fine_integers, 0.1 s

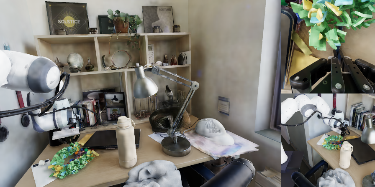R 601 400 15, 16 15 -98, -69 72 0, 8. Camera 59 -393 489, 89 42 -19, 42 -91 -7
60081,40043,1517,-10928,27253,1186,777

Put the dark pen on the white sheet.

61196,41445,2183,-10993,27324,1223,24
